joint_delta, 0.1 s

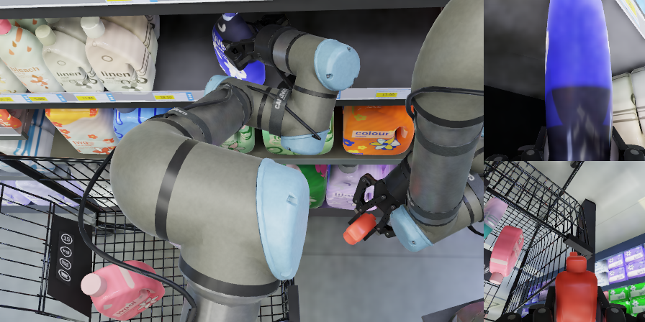R joints -80 -132 -148 5 134 70, 279 -208 -248, -20 65 -73, -89 -42 -14, 35. L joints -125 -145 -83 -6 139 133, 691 -84 -105, 73 41 -55, -49 87 1, 54. Camera 4 -7 860, 40 -1 -92, -27 -96 -10

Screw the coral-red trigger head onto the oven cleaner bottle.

R500500500500500500465 L506504479550486496460
